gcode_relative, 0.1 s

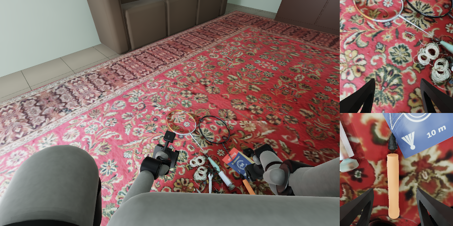R 418 -325 105, 2 -1 -100, 30 -96 1, 54. L 479 81 222, 66 -26 -71, -37 -93 0, 58. Base. Camera 62 55 924, 69 4 -72, 4 -100 -2

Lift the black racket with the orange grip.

T1 G91 G1 X2.0 Y1.0 Z-4.2 A0.1 B0.5 C0.0 S53.3
T2 G91 G1 X-0.3 Y-1.7 Z-4.3 A-0.1 B0.1 C-0.1 S57.6
